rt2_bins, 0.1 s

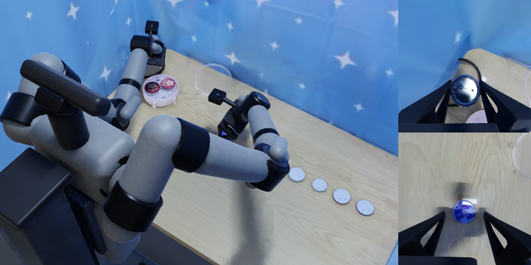R 488 -51 41, -3 43 -90, 100 9 1, 79. L 599 331 55, 54 34 -77, 47 -88 -7, 57. Camera -330 -496 1177, 52 35 -78, 56 -83 0

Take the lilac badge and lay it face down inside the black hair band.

0 128 128 128 128 128 128 31 129 128 127 130 129 129 209
